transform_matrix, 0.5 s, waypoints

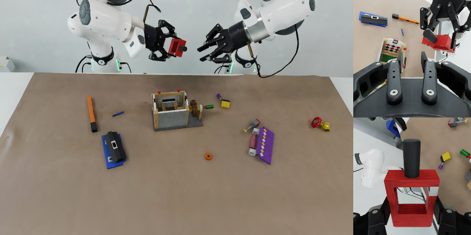R 340 -9 321, -30 78 -55, 60 -29 -75, 61. L 419 82 352, -10 -78 -62, -90 -20 40, 35. Camera 1073 -34 853, -60 3 -80, 2 100 3
right matrix: 0.742 0.598 -0.305 0.340 0.554 -0.289 0.781 -0.009 0.378 -0.748 -0.545 0.321; gripper: 0.061
left matrix: 0.434 -0.895 -0.100 0.419 -0.592 -0.200 -0.780 0.082 0.679 0.398 -0.617 0.352; gripper: 0.035

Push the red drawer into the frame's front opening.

right matrix: 0.562 0.785 -0.261 0.374 0.378 0.038 0.925 0.020 0.736 -0.618 -0.275 0.296; gripper: 0.020
left matrix: 0.433 -0.896 -0.099 0.419 -0.592 -0.200 -0.780 0.081 0.679 0.397 -0.617 0.352
